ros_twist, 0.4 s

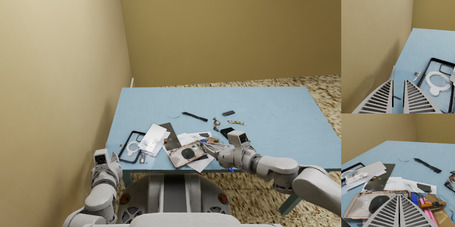R 482 -127 62, 68 53 -51, 54 -83 -15, 0. L 449 265 42, 84 20 -51, 23 -97 0, 20. Camera -58 16 795, 70 0 -71, 0 -100 0

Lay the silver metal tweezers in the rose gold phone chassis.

right_twist: {linear: {x: -0.009, y: -0.027, z: 0.021}, angular: {x: 0.00, y: 0.00, z: 0.00}}
right_gripper: {position: 0.000}
left_twist: {linear: {x: 0.025, y: 0.027, z: -0.005}, angular: {x: 0.01, y: -0.02, z: -0.03}}
left_gripper: {position: 0.021}
